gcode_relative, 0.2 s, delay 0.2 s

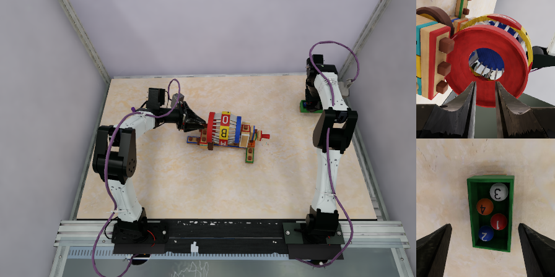R 543 -396 60, 18 -48 -86, -97 7 -24, 83. L 381 86 142, 17 -92 -35, 24 -31 92, 22. Camera -157 25 959, 50 4 -87, 1 -100 -4

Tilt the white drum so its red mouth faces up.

T1 G91 G1 X0.3 Y0.3 Z-0.3 A0.0 B0.0 C0.0 S82.6
T2 G91 G1 X1.0 Y-0.1 Z-0.8 A-0.1 B0.2 C0.0 S22.1
